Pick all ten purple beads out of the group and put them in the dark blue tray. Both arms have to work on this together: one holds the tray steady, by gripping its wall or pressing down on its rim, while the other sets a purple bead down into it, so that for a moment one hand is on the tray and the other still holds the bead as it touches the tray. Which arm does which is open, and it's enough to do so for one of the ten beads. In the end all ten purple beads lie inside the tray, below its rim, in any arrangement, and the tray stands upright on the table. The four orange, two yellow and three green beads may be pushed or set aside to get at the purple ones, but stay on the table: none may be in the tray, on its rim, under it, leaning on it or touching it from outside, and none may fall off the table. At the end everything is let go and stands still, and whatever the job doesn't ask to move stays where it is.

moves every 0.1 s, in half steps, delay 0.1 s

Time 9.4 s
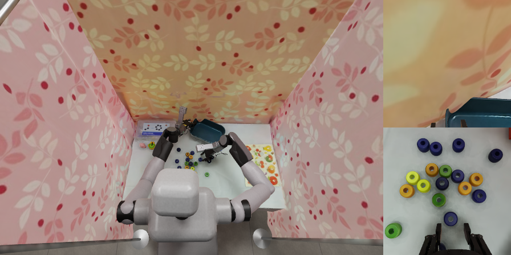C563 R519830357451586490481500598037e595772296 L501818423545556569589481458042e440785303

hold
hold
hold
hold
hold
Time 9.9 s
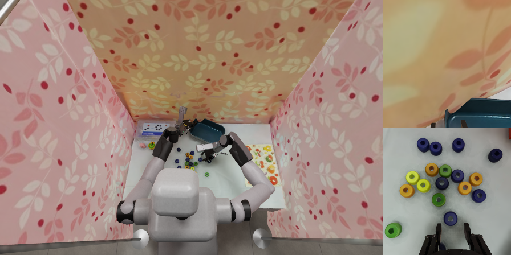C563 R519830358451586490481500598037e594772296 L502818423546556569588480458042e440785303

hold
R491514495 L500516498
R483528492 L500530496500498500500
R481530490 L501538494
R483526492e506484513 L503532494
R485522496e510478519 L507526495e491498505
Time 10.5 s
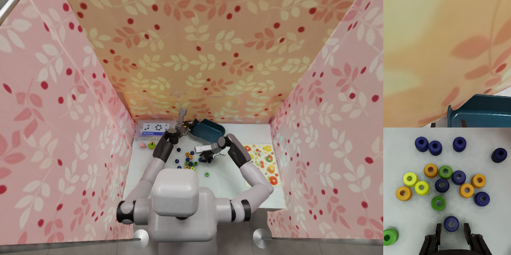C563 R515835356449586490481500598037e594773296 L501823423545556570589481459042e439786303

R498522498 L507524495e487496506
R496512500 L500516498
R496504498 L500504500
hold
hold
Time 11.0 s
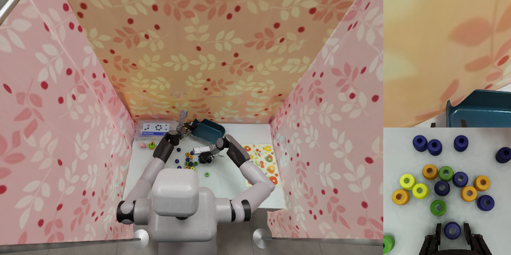C563 R515838356451587490481500598037e595771298 L502826423545556570589481458042e438785303

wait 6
R498500498500498500477 L500502500500498500460
R500498500500498500477 L500502500500498500460
R503476506500500500486 L504502498500500498472
R508456513500502500489e518462520 L502500500500500500492
R521428544502512500489e525448525 Le487494508
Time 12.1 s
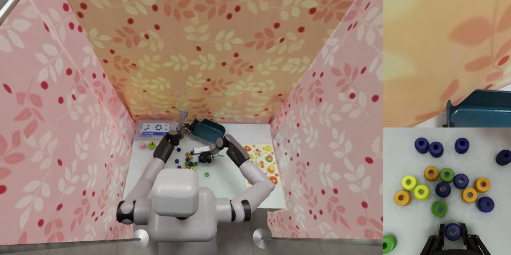C563 R514834356450586489481501598026e595768300 L502826422545556570589480459004e438785303

R543414574504522496489 Le483494508
R549416597504532500490 L496500502
R555430611502538500490
R562458618500540500490e496464533
R558474622502540502490e488468538
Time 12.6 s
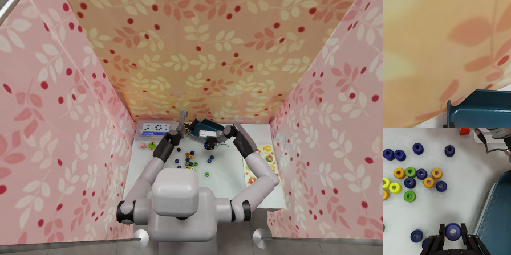C563 R526817380450586504509500600026e596761306 L502826422544556570589481459004e437784304

R556520606502536498490 Le483492508
R542554588500530500490 Le483492508
R524576550498518500490
R513578525498508500490
R503558506
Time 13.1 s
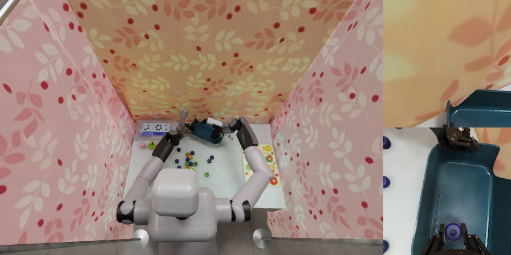C563 R536829399453587516531499595026e591760312 L502826423544556570589481459004e435784305

R502536500
R500514500
R502506500 Le489494505
Le489496505
hold
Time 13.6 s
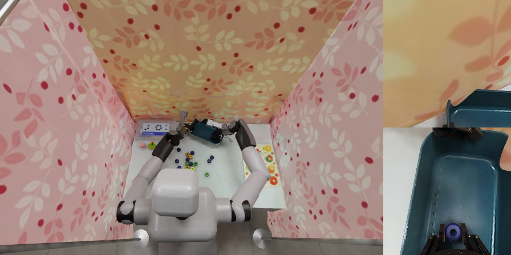C563 R536834399453587516531500595026e588762312 L502826422544556570589481459004e434783306

hold
hold
hold
R502502496
R501504490
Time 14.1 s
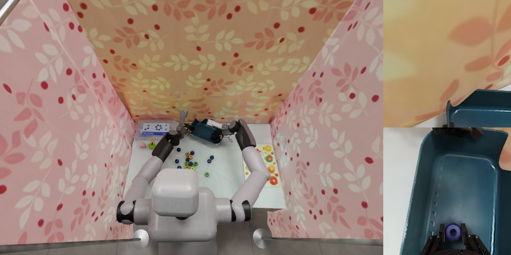C563 R536834399453587516531500595026e589762312 L502826422544556570589481459004e434783306

R503506490
R505508491
R505508491
R503504494
R504506496
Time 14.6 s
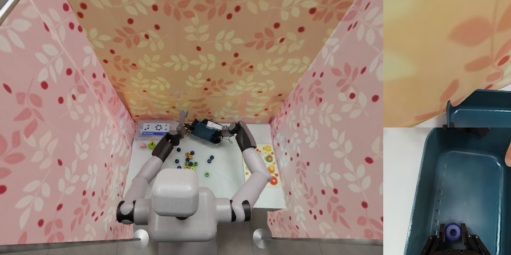C563 R537836397453587515531500595026e590763311 L502826422544556570589481459004e434783306

R502508498
R502510498
R502512500
R502514500e502496502
R500500500
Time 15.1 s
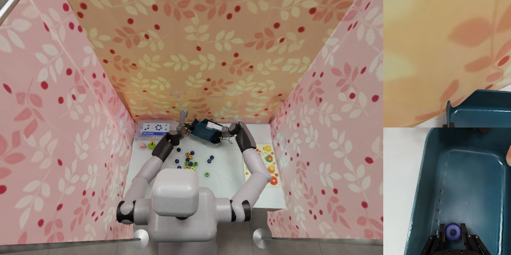C563 R536837397452586516531500595026e590763311 L502826423544556570589481459004e434783306

R500500500500500500490
hold
hold
hold
hold
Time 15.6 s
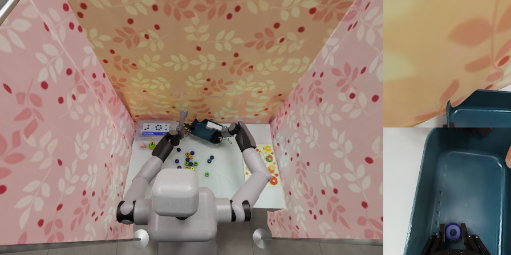C563 R536837397452586516531499595026e590763311 L502826423544556570589481459004e434783306

R502500500500500500514 L500500498500500498539
R502500500500500500511 L500498498500500498539
R502480500500500500507 L490478497500500500529
R500460500 L483458496500500500509
R486422498 L448440482
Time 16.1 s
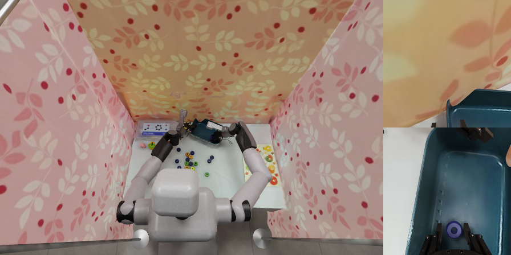C563 R536835397452586516531500595036e590762311 L501824422545557569589480459040e431783305

R473394493 L416432467
R435408479 L389440462
R404434467 L384448457
R378474450500498500500 L378460453
R367500445 L376464454
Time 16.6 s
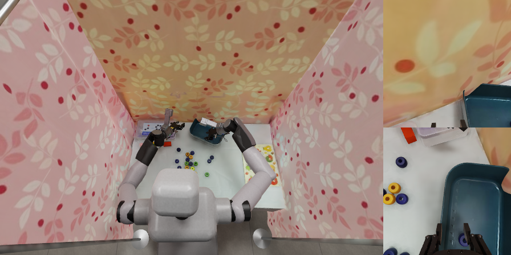C563 R520817391453587517533499594036e591761311 L475809411545556569589479459041e411783294

R362524437 L374470452
R366536439 L374474452
R372548440 L376484452
R377554442 L378490453
R408548454 L410500466
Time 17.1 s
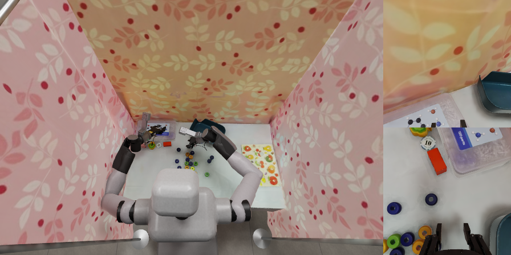C563 R488827377453587517533499594036e580771311 L444803399546556569589479458041e392778279

R438542469 L439510477
R475524489 L476508487
R489508493 L491504495
hold
hold
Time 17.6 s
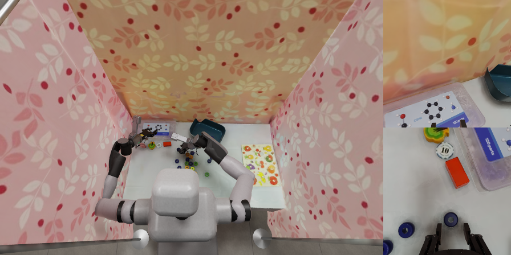C563 R481832374452586516532500595036e572776311 L437804397545556570589480459041e385774273

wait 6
R492508501500502500500
R486518502
R484522500
R488522501
R490520501
R490520501
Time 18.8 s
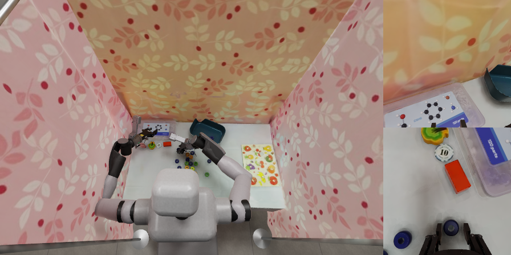C563 R478837375452586517533500595036e570778311 L437804397545556570589480459041e385774273

R494514499
R498506496
hold
hold
hold
R500500498500500498478
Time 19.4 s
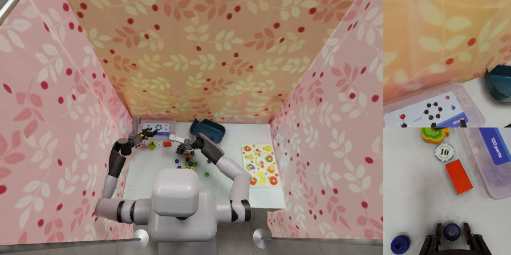C563 R477838375452586516533500595036e568778311 L437804397545556570589480459041e385774273

R500500500500500498478
R505476507500500500487
R512456515500500500488
R535434544500500500488
R554424568500500500488
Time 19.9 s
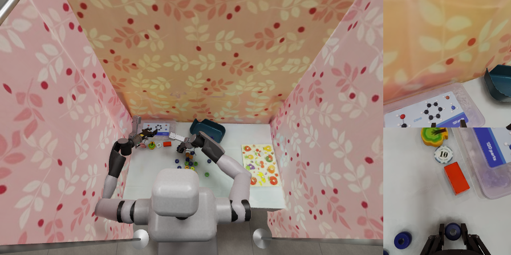C563 R479831377452587514531502595027e570774314 L437804397545556570589480459041e385774273

R573428592
R579436596
R586454599
R586466603
R577502590
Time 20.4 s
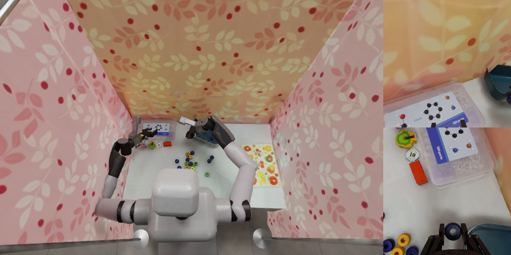C563 R497818399452586515531501595027e573762322 L437804397545556570589480459041e385774273

R563530575
R537566542
R523584526
R509574507
R506552497
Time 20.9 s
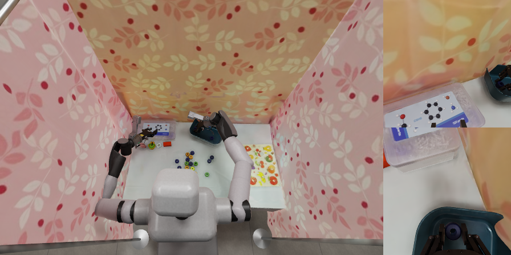C563 R507832411453587516532500595027e567759326 L437804397545556570589480459041e385774273

R502532498
R502526498
R500514500
R500506500
hold
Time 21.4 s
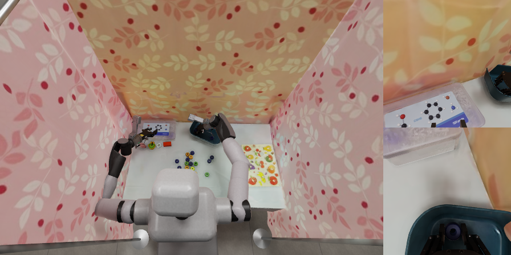C563 R507837411453587516532500595027e564761326 L437804397545556570589480459041e385774273

hold
hold
R502500500500500500514
R502498500500500500510
R500482502500500500507
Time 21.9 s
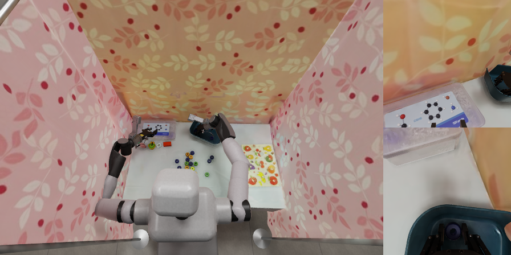C563 R507837410453587516532500595036e564760326 L437804397545556570589480459041e385774273

R500466504
R496430502502502500500
R492404497502504500500
R474410465502504502500
R462430434502506502500
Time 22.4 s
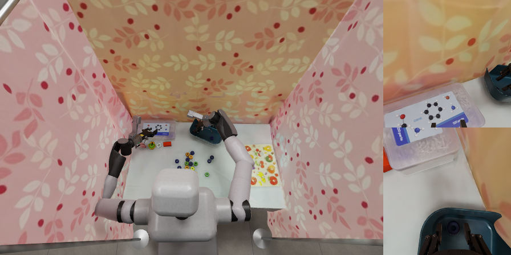C563 R505823409454587517535500594036e569759325 L437804397545556570589480459041e385774273

R450470401500504502500
R447496385500506502500
R443518374498506502500
R443526374498506502500
R445536373498506502500
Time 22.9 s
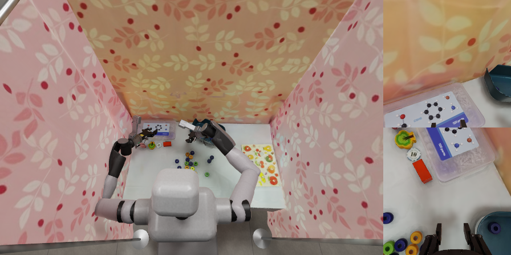C563 R493818385456587522542499591036e578768315 L437804397545556570589480459041e385774273

R441542374498506502500
R444548378496506502500
R456556382500506496500
R466556399
R474546429496498500500
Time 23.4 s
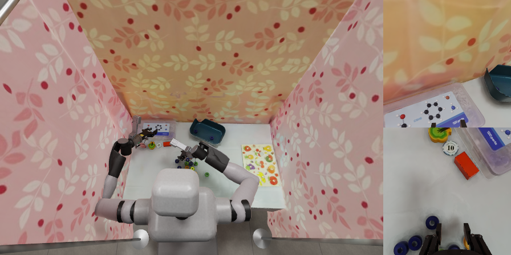C563 R481828358457587525548498588036e579778305 L437804397545556570589480459041e385774273

R489522471
R494506487e504498500
Re505492507
hold
hold
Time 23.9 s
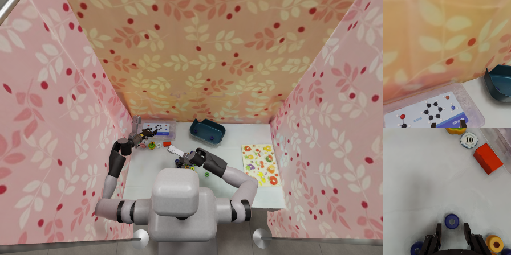C563 R478832352456587524548500588036e578781302 L437804397545556570589480459041e385774273

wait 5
R496510502
R491520505
R491524505
R488520503
R489518505e498486520
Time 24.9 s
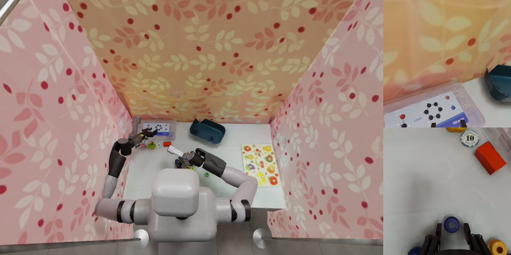C563 R477836353456587524548500588036e578780303 L437804397545556570589480459041e385774273

R489518505e499482524
R499510508
R502504504
hold
hold
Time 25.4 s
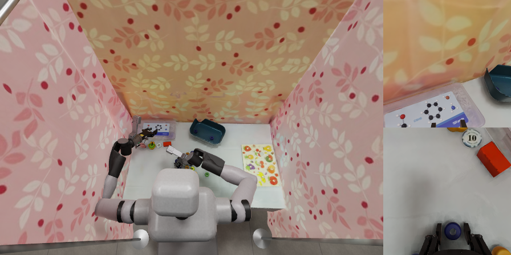C563 R475838353456587524548500588036e577779305 L437804397545556570589480459041e385774273

R500500500500502500478
R500500500500502500478
R503478506500500502486
R506456515500500502488e513472525
R529436557502502504488e528448537
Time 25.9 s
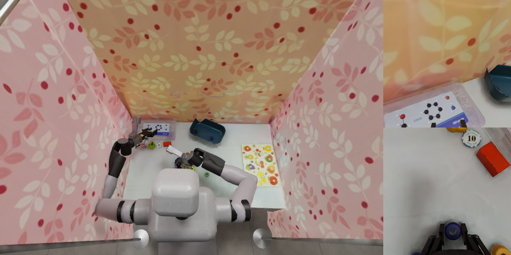C563 R475835354455587523548502588027e579776307 L437804397545556570589480459041e385774273

R549426593507502505488
R564434618511506507490
R569444625511508507490
R573460627509508507490
R573466629509508509490
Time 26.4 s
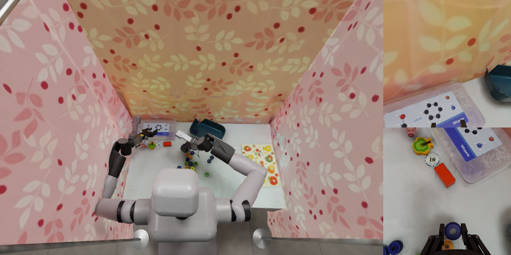C563 R488820379449581528550501587027e586763314 L437804397545556570589480459041e385774273

R577482630509508509490
R575492630509510509490
R575516624507510507490
R568530621507506507490
R555558596505506506490
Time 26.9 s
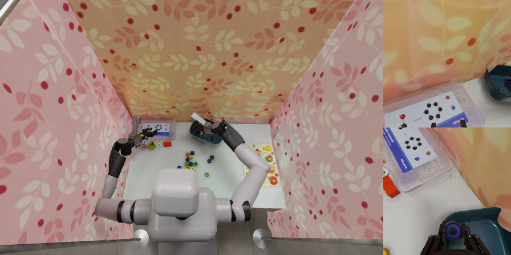C563 R506820411443574536553500585027e585757318 L437804397545556570589480459041e385774273

R543578576505506506490e434528524
R520572538e445530514
R508556513
R498534504
R498528500
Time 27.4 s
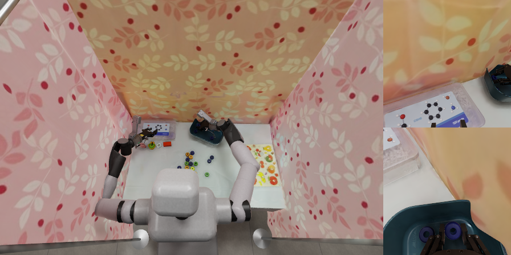C563 R512833421442571539555500583027e575760322 L437804397545556570589480459041e385774273

R498518498
R498510498
hold
hold
hold
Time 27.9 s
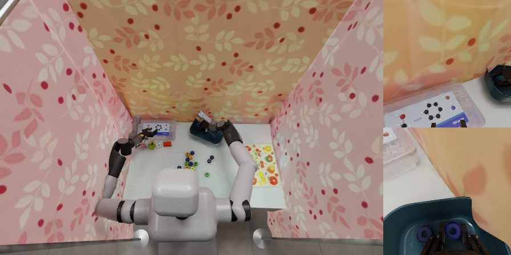C563 R512836421442572539556500583027e573761323 L437804397545556570589480459041e385774273

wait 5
R500498500500500500514
R500498500500500500511
R502482496500500500507
R503466492
R511438469500490498500
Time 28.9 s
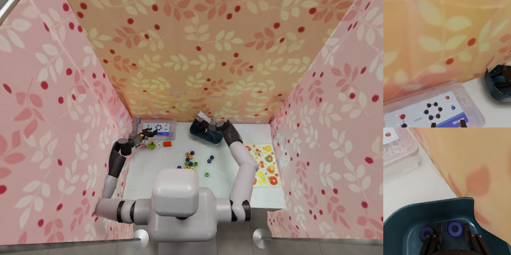C563 R511834420442572538556500583036e577759321 L437804397545556570589480459041e385774273

R516420446499478494500
R529426420501466492500
R535440399501460490500
R544466388500456486500
R545478384500452486500e558476459
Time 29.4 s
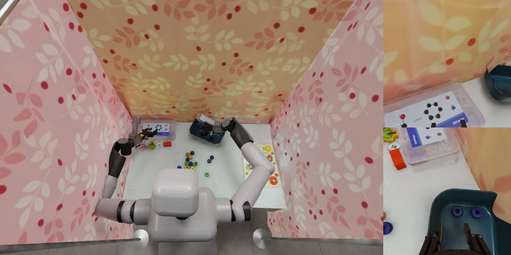C563 R516819400439576521531498595036e592752316 L437804397545556570589480459041e385774273

R547494382498450486500e548484460
R543504382499450488500
R543522382498452486500
R543530386498456486500
R539544399499462488500
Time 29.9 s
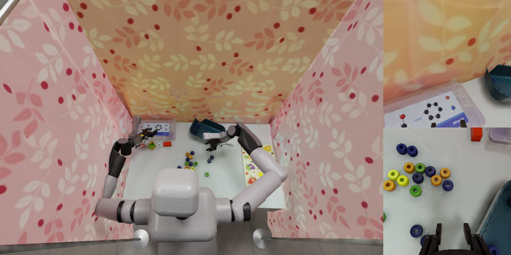C563 R528821367447584492481498598036e603747306 L437804397545556570589480459041e385774273

R534558412497468490500
R521554441495478494500
R511542471498488496500
R503522492
R500506496
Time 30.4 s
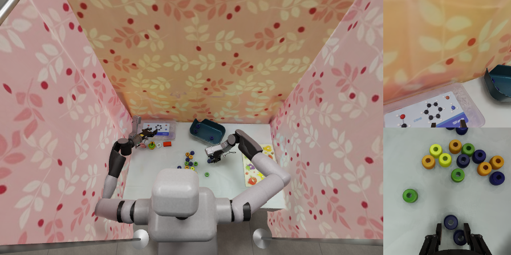C563 R533832354454587482464500593036e605748303 L437804397545556570589480459041e385774273

hold
hold
R496510496
R491518495
R489522491
R489520493
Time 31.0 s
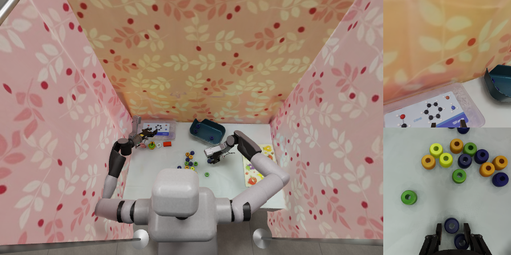C563 R531835354454587482464500593036e604749304 L437804397545556570589480459041e385774273

R489520495
R491520495
R495512494e497494506
R500504496e501490506
hold
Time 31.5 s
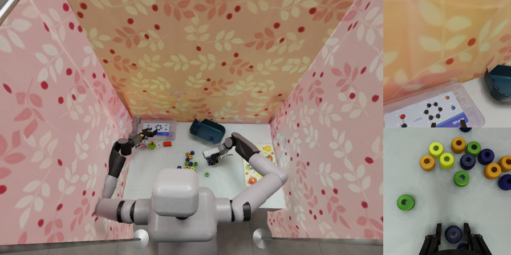C563 R530838353454587482463500593036e603750305 L437804397545556570589480459041e385774273

hold
hold
hold
R500498500500500502478
R500498500500500500478
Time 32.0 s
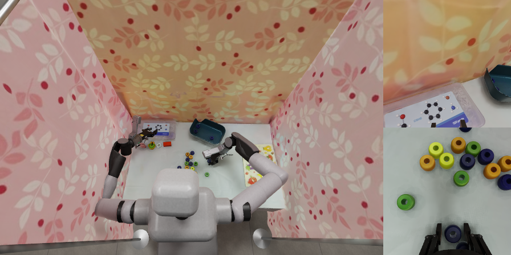C563 R529838353453587482463500593028e603748305 L437804397545556570589480459041e385774273

R501478506500502500486
R497456508500502500488
R487428546500514500488
R479410577502526502488
R468416608504534502490
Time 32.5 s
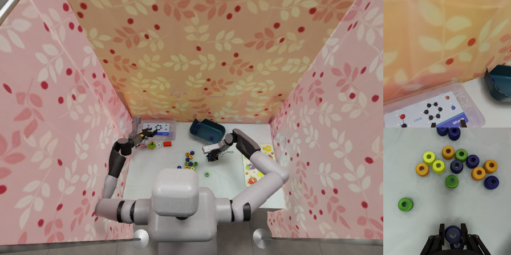C563 R528826361452587486474501597027e602746308 L437804397545556570589480459041e385774273

R465434621502540500490
R459458632502544502490
R455474636502546502490
R456508628500544502490
R454530624502540502490
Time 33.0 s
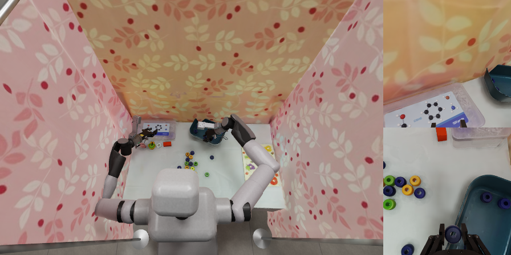C563 R519817394451587507515500599027e590747318 L437804397545556570589480459041e385774273

R464566587500532500490
R470588554498524502490
R484580520496512502490
R490558501
R496536498
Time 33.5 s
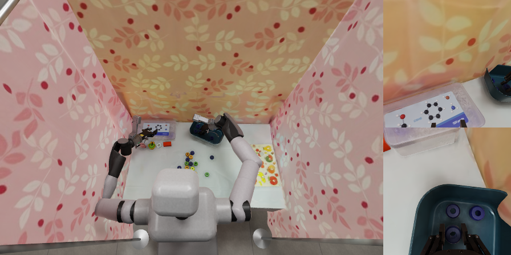C563 R514833408452586516532500595027e576754325 L437804397545556570589480459041e385774273

R497530494
R498518496
R498508498
hold
hold
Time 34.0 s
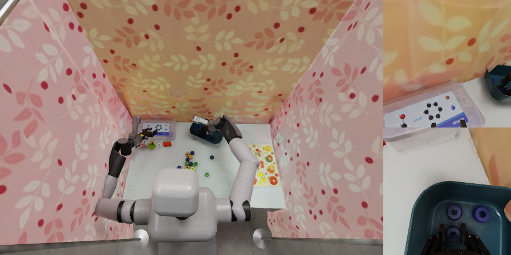C563 R514837407452586516532501595027e574756325 L437804397545556570589480459041e385774273

hold
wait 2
R498502498500500498514
R500500498500500498511
R500480498500500502507
R502458502
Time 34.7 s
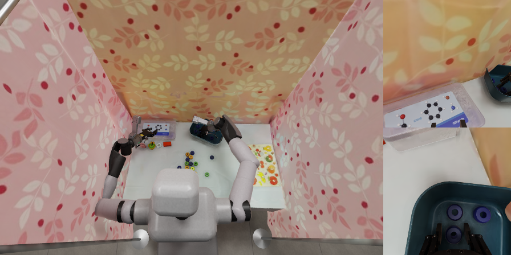C563 R513836407452586515532501595036e576755324 L437804397545556570589480459041e385774273

R513424490500504502500
R517400476500506500500
R536414442502508500500
R548434412504508500500
R564472386500510500500
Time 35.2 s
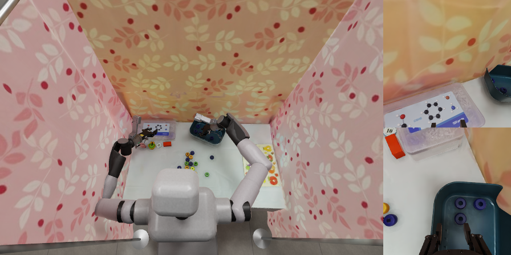C563 R519818396453586519537500593036e592750315 L437804397545556570589480459041e385774273

R565494380500510500500e592510391
R567520378498510498500e580508386
R563534378498510500500
R556554389498510498500
R551568402498508496500
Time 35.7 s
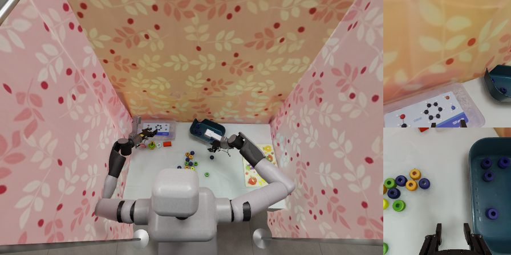C563 R534822368455586524546499589036e611749292 L437804397545556570589480459041e385774273

R529562436
R516554468496504498500
R505528491
R501512494
hold
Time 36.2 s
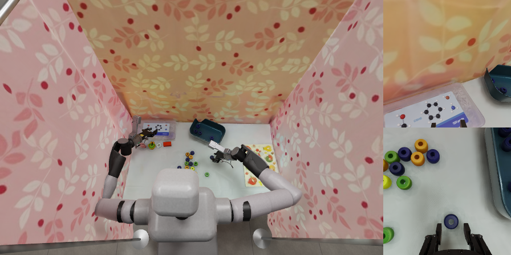C563 R538832360456587524548500588036e614748284 L437804397545556570589480459041e385774273

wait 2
R494508501
R490518501
R490522501
R490520503
R491518505
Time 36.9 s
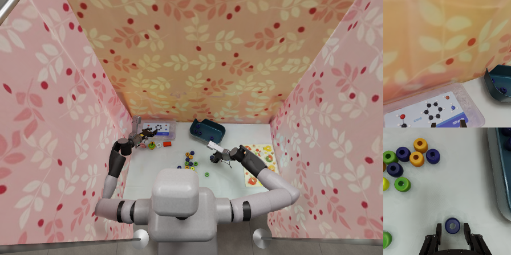C563 R536836360456587524549500587036e613750285 L437804397545556570589480459041e385774273

R491518505
R496512502
R498504500
hold
hold
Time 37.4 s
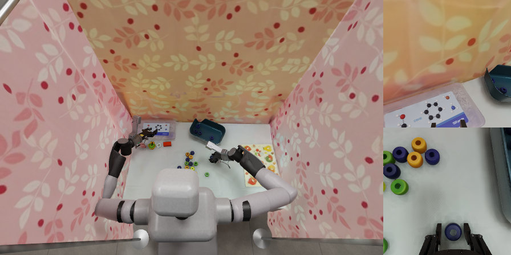C563 R535838361456586524549501587036e612752286 L437804397545556570589480459041e385774273

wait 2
R502500500500498500477
R500498500500498500477
R500478504500500500486
R499458506500500500488
R489424531502500502488
